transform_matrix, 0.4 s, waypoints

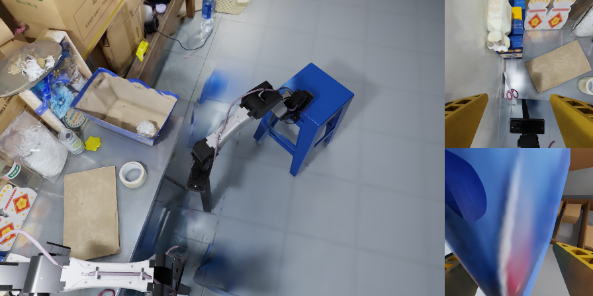R -385 -709 -97, -44 -68 -58, -34 -48 81, 94. L 270 279 306, 46 1 -89, 2 -100 0, 94. Camera -197 234 1183, 10 -43 -90, -97 -23 0
right matrix: 0.833 -0.339 -0.436 -0.385 -0.552 -0.476 -0.684 -0.709 0.024 0.811 -0.584 -0.097; gripper: 0.094
left matrix: 0.888 0.015 0.460 0.270 0.013 -1.000 0.008 0.279 0.460 -0.001 -0.888 0.306; gripper: 0.094

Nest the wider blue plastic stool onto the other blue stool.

right matrix: 0.840 -0.400 -0.367 -0.353 -0.542 -0.597 -0.591 -0.660 0.017 0.696 -0.718 -0.089
left matrix: 0.887 0.015 0.461 0.270 0.013 -1.000 0.007 0.279 0.461 -0.001 -0.888 0.306
